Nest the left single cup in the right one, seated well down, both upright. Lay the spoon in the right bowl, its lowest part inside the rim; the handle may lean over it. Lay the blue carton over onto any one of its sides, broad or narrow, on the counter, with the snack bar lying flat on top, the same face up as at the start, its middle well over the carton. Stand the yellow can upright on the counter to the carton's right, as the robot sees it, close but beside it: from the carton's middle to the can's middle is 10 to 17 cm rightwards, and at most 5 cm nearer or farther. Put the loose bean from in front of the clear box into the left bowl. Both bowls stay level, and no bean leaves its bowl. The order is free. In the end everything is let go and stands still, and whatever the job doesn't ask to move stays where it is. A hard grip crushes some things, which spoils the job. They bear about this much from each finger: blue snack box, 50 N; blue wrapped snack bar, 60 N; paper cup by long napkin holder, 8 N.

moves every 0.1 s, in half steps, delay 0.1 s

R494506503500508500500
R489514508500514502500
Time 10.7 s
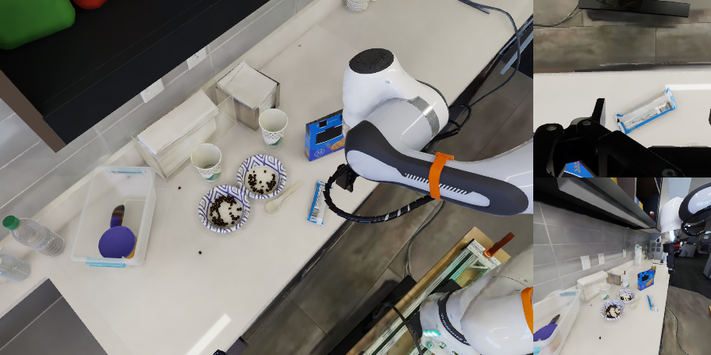C564 R555700347516598488428503431088e622604269

R474530517503532504500
R460546527505548505500
R449562535505562507500
R442570538507570507500
R440576539507574505488
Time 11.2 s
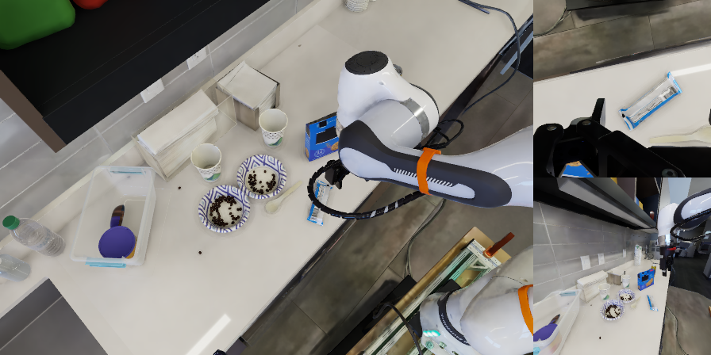C564 R550708351510599487412502452088e618603274

R438576539507576505488
R438574539507578505491
R436572539509578503500
R436570541509578503500
R434568542509578503500
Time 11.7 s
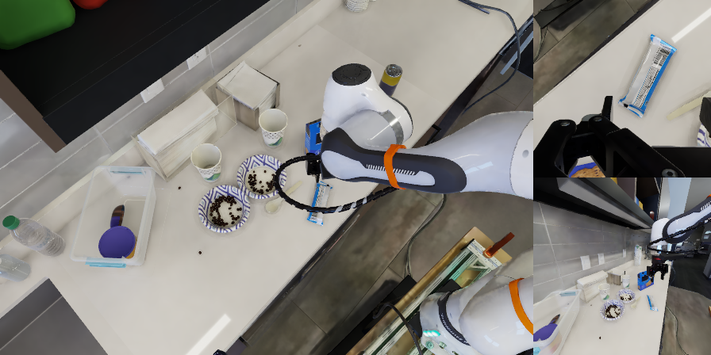C564 R540721357502599490400502497076e609604283

R432568544509576503500
R433568546508576501500
R433568546508576501500
R433570548508576499500
R437568547510574496500
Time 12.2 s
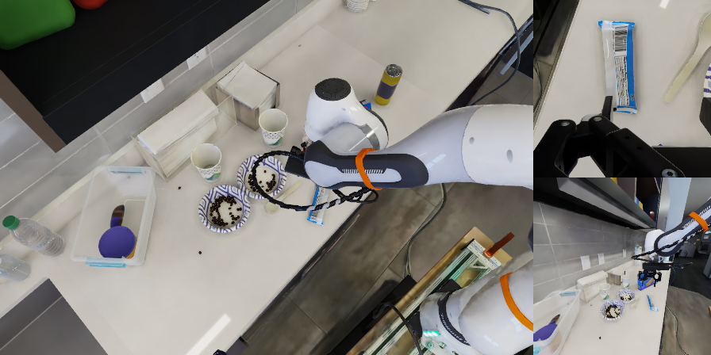C564 R529734363498600495410500543076e600607294

R439566547510570496500
R448552537508556497500
R457540532506542497500
R469522523504526497500
R481508519504516499500
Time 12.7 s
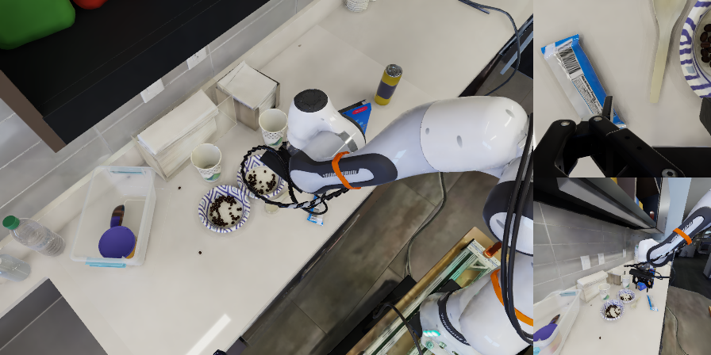C564 R521744368500600499429501570076e593611302

R489500516504508499500
R494498513504506499500
R496496511
R497498509
R497500507
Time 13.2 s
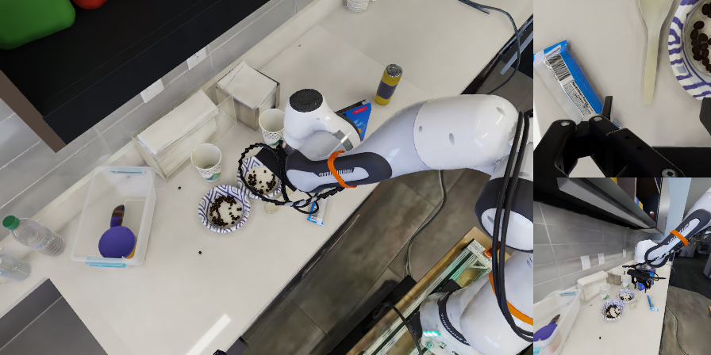C564 R520744369500600500431500573076e591612304

R499500504
hold
hold
hold
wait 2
R500512500500500502483
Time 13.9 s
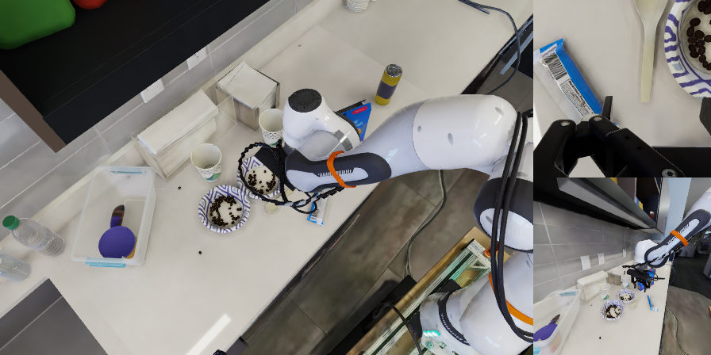C564 R520744370500600500432500573076e591613304

R502524500503500504483
R506550499507502507460
R510572496510502510463
R513580494510502509466
R513578492507502507473
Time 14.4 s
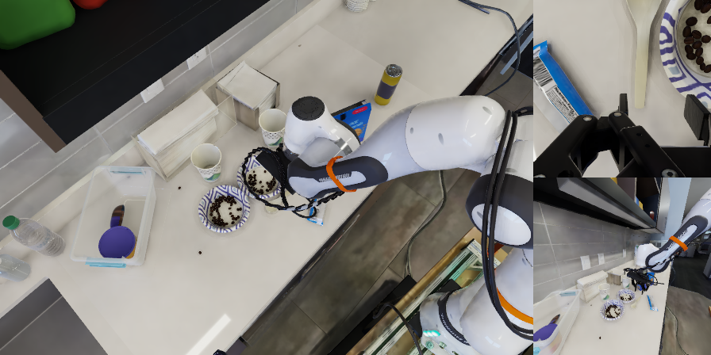C564 R519752371496600505432493573043e589614307

R511562492505502503483
R507548495502502502493
R505534495
R504526497
R504520497
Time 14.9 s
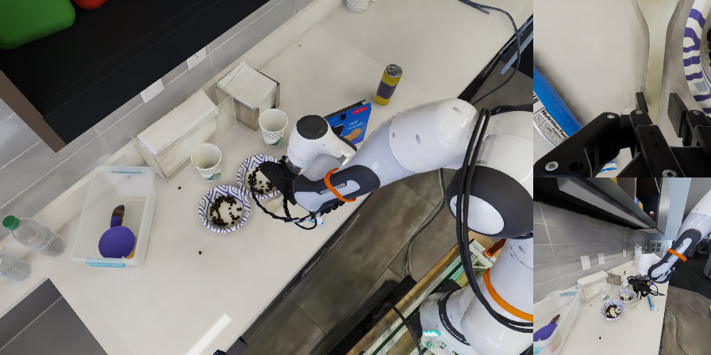C564 R520762371494600507433491574025e585618310

R504516497
R504514497
R504516497
R506516497
R506516497
R506516497498500500475
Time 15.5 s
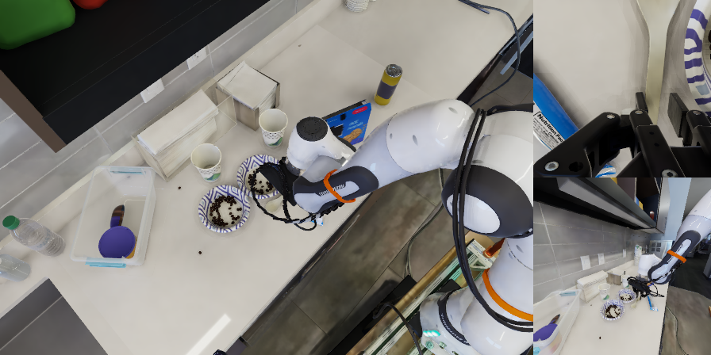C564 R520762371494600507433491574024e585618311

R506516497498500500475
R506516497498500500478
R505516495498500500487
R507516495498500500488
R507516495498500500488
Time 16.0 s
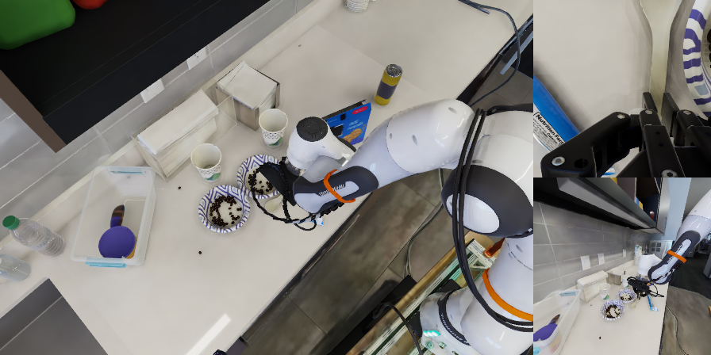C564 R519762371494600507433490574013e585618311

R507516495
R507516495
R507516495
R507516495
R507516495
R507516495
R507516495
R507516495
R507516495
R507512495
R509510494
R510504490
R514498487
R519494483
R523492478
R526492475
R528492473
R528488473
R526486475
R525470478
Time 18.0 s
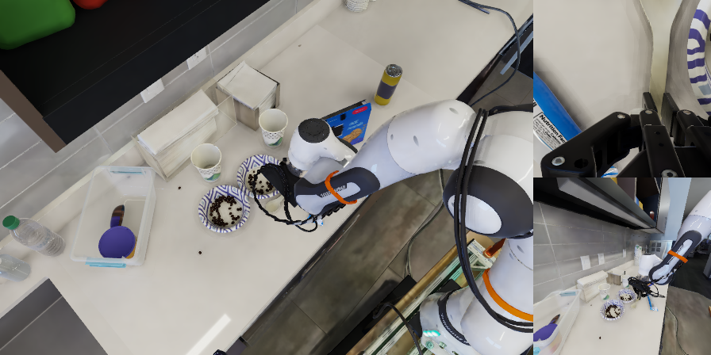C564 R520762370493599508433490574013e586617310

R521456480
R519432481
R517412483
R517410483
R517418479
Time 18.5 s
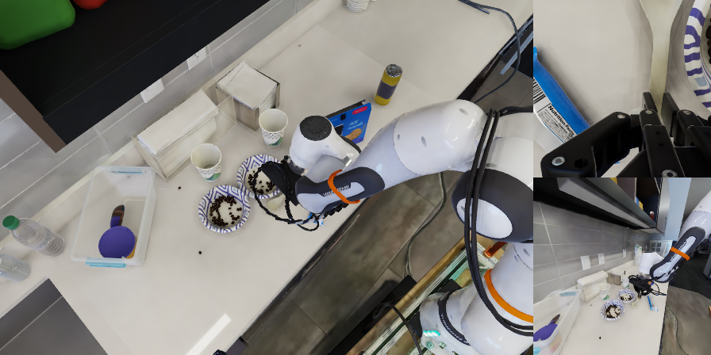C564 R521756371493599508434489574013e588616308

R513436482497494496490
R508450485497488496490
R490452502501472492490
R473450519504458487490
R450446539509446484490
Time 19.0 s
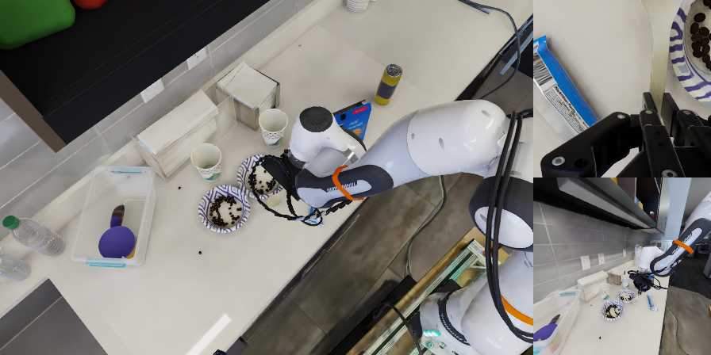C564 R520750372495599510427490568013e589614305

R434450554513438482490
R424464566515432481490
R419480573515430481490
R416490577517430483490
R416494579518430485490
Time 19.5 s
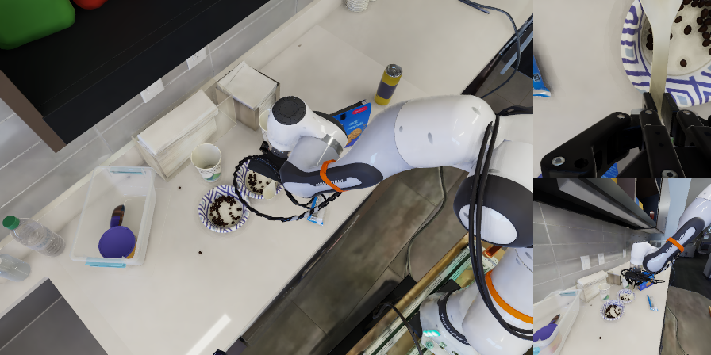C564 R506744385498598522404492528013e584618309

R425500572516438487490
R434504564515446491490
R451518547511460494490
R467530532508474497490
R481532519504484499490
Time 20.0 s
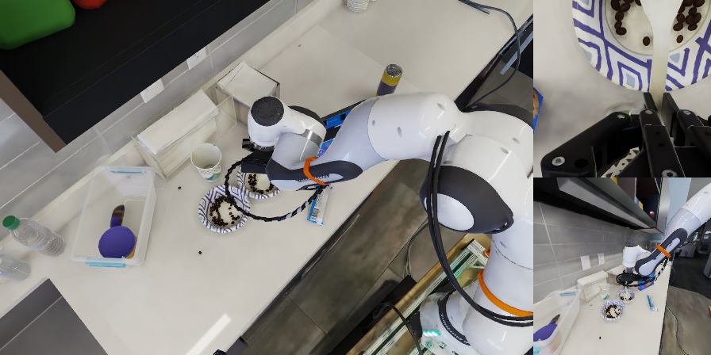C564 R497748393496596528400495503013e578624315

R488528514502490500490
R494514511502494500490
R494502511
R495490509
R497490507
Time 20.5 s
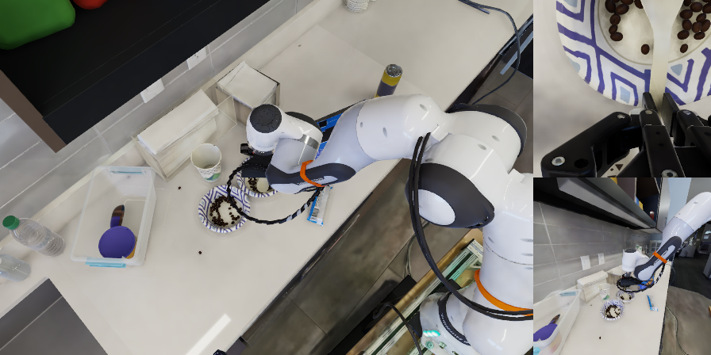C564 R496754394495596528400495500013e576628317

R499490506502496500514
R499490506502496500514
R499490506502496500514
R499490506500498498505
R499490504
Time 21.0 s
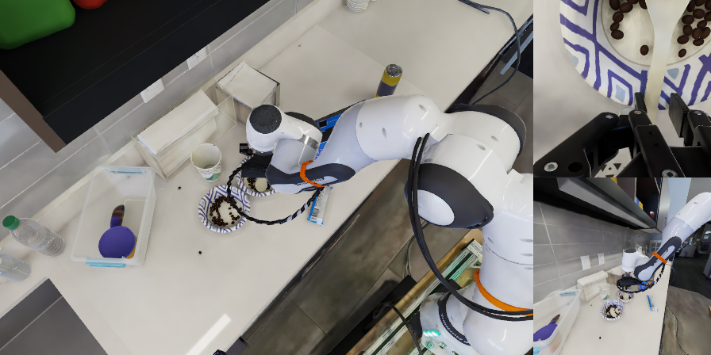C564 R495754394495596529400495499027e575628317

R500492502
R502496500
R504498497
R504498497
R504498497
